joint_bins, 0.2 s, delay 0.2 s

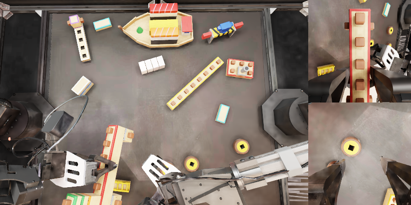R joints 20 23 -7 1 65 -30, -165 -12 104, -7 12 -99, 66 75 4, 58. L joints -30 -22 31 26 52 -130, -115 132 232, 1 -62 -79, 0 -79 62, 31. Camera -29 15 697, 13 0 -99, -1 -100 0

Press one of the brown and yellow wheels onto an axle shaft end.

130 132 124 125 135 128 254 134 127 131 125 119 134 0
